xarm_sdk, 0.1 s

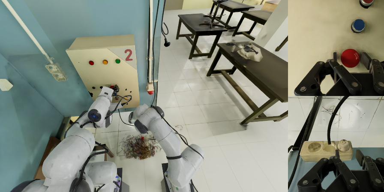R 678 -31 698, 52 0 -85, -1 100 0, 43. L 522 171 1294, 94 -10 -33, 0 95 -31, 59. Camera -123 -33 1890, 67 -3 -75, -8 -100 -3
right.set_servo_cartesian([678.4, -30.6, 698.2, -180.0, 31.3, -179.6])
right.set_gripper_position(415)
left.set_servo_cartesian([522.0, 171.4, 1294.1, -136.5, 63.1, -139.6])
left.set_gripper_position(565)

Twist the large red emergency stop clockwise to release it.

right.set_servo_cartesian([673.8, -32.0, 693.9, -179.6, 30.6, -179.4])
right.set_gripper_position(413)
left.set_servo_cartesian([518.5, 173.3, 1294.2, -136.9, 63.2, -139.8])
left.set_gripper_position(556)
